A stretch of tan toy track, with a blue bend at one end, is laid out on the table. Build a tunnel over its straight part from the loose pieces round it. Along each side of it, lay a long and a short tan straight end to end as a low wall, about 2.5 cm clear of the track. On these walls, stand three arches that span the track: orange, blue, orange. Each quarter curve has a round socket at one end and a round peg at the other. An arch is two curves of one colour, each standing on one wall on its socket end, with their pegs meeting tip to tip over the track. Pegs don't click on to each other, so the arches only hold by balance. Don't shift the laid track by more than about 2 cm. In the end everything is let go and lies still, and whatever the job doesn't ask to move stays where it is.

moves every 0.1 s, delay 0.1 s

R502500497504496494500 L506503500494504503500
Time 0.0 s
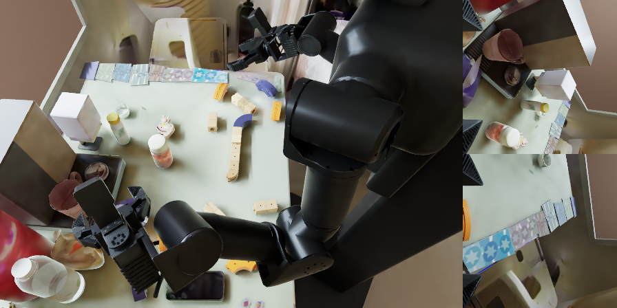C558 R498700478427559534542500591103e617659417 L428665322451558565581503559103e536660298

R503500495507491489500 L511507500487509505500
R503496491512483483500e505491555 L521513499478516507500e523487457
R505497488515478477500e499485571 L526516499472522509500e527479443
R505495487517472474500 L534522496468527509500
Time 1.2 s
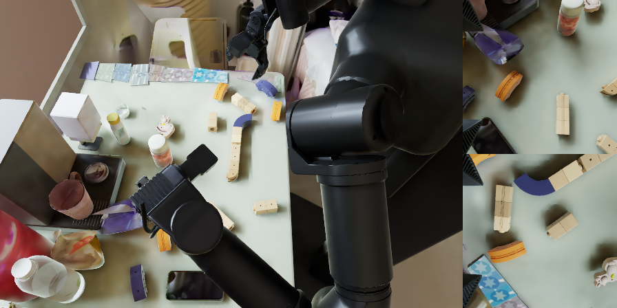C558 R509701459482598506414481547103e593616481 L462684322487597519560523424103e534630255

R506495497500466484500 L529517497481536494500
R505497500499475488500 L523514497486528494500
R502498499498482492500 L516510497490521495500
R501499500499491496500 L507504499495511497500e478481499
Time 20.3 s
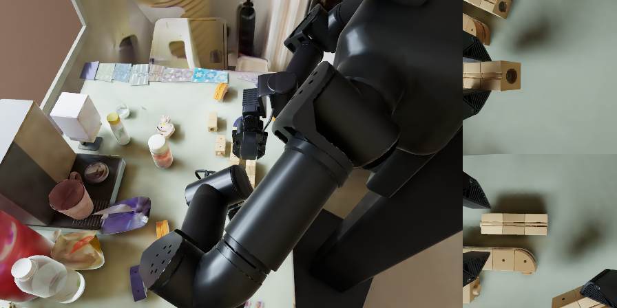C558 R511728394501600499400501507060e568645447 L487730361491591540403502475033e488619272

R459495563501499501500 L489505560505530501490
R459497563501499501500 L496516552505524501490
R460500562501499501500 L505520532502513501490e500522526
R460500562501499501500 L507518516501503501490e505518514
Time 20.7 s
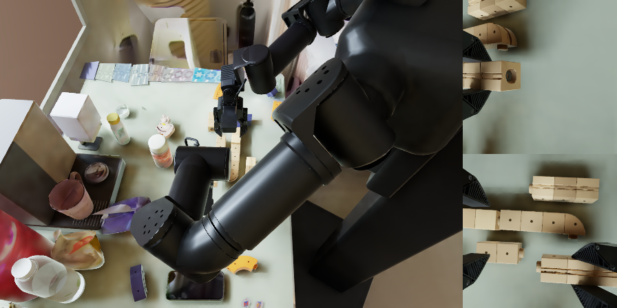C558 R496728417501600499400501503061e566638455 L484735381504589546400499509033e483626285

R464502556502499500500 L510512504
R467503551502499500500 L505506499
R478505532
R486506522
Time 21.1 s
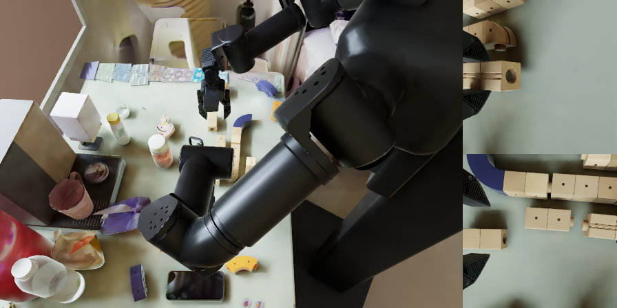C558 R483730436501600500400501501061e561633456 L486738382505588546400500509033e483629287

R494504508
R498500503
R499499501
hold
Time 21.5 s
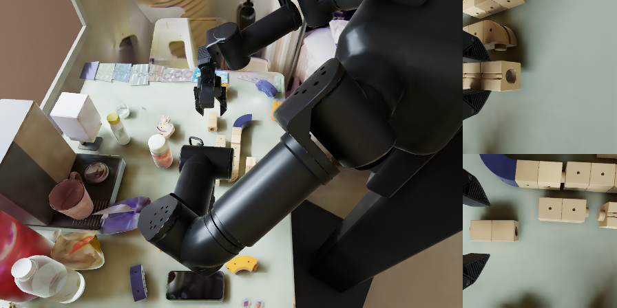C558 R482731438501600500400501501061e559632455 L486738382505588547400500509033e484630288

L501502501
L502503501
L503506502499500500490
L503509503
L503510503
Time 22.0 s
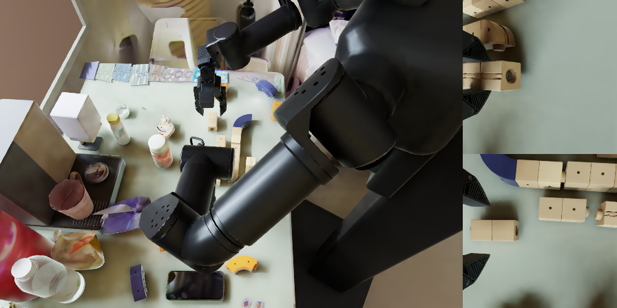C558 R482731438501600500400501501061e559632455 L487740384504589546400500509033e484631289

L502509501
L501507500
L501505500
L502502500
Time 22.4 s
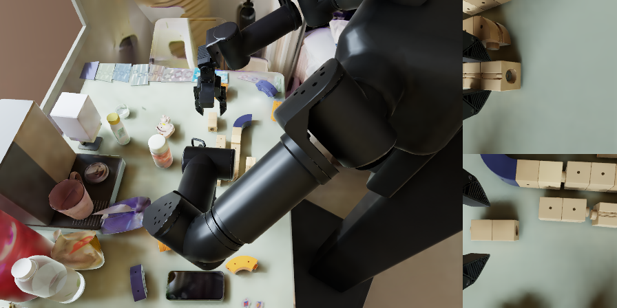C558 R482731438501600500400501501061e559632455 L487742384504589546400500509033e484632290

L502501499
L502501499499500499514
L502501499499500499507
L501500499500500500505
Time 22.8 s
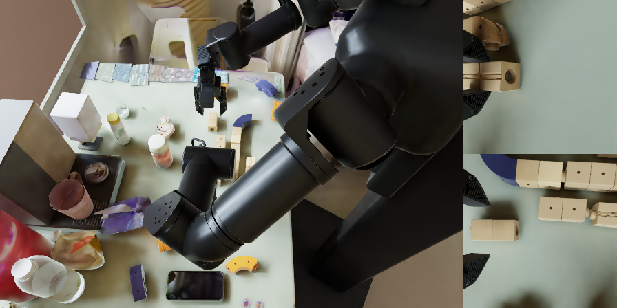C558 R482731438501600500400501501061e559632455 L488743384505589546400501509040e484632291

hold
hold
hold
L499494498
L499488497
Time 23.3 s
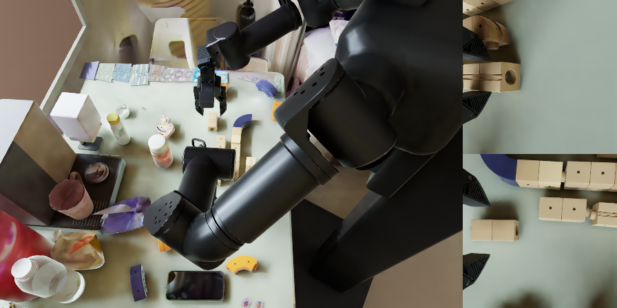C558 R482731438501600500400501501061e559632455 L488742383505589545400501509040e484631289

L497477497
L495470497
L498471483493499500540
L502475468486498499540
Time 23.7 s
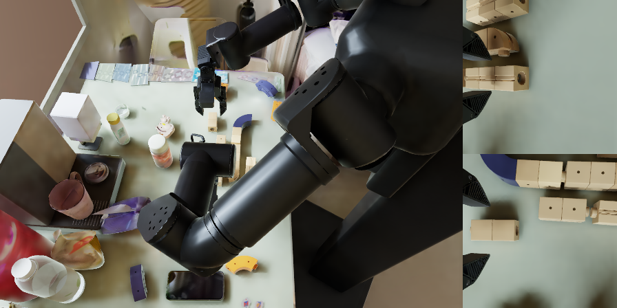C558 R482731438501600500400501501061e559632455 L489734378506591540400503508049e483628287

L507483457480497499540
L509492446473496499535
L514499445471496498523
L513503448472496498514
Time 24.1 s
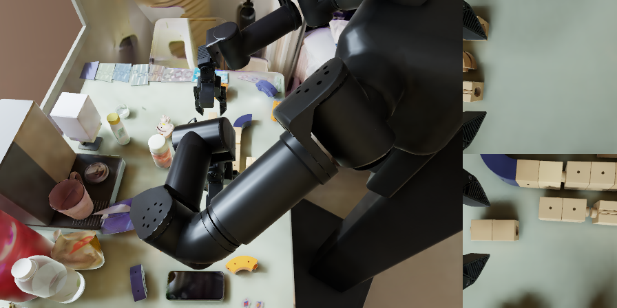C558 R482731438501600500400501501061e559632455 L494730354507600503400507500098e481628292

L517507444471496498505
L518508442470495499500e498509530
L519509439469495499500e492500532
L510508435467497502500
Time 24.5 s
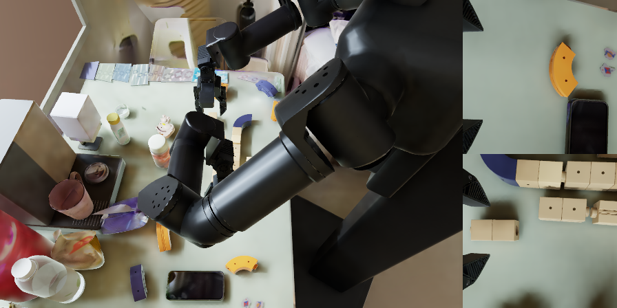C558 R482731438501600500400501501061e559632455 L503732329512592462401509490103e482634303

L506508444471498503500
L507509451475498502500
L504510467483499502500
L502511481490500502500e503505521
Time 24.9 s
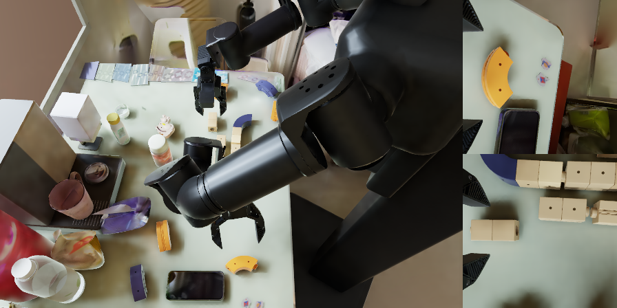C558 R482731438501600500400501501061e559632455 L507736308512572431401501484103e482637313

L503506493496500500500e500501514
L496501500
L496500502
L498500502
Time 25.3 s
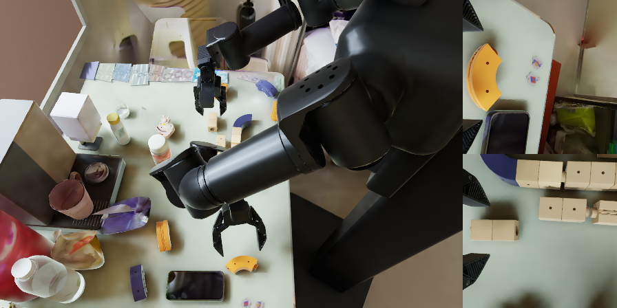C558 R482731438501600500400501501061e559632455 L507737306512570430401501485103e483637316

L499500502
L499500502
L499500502
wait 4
R500507500 L500507497
R500514499 L500513494500500501500
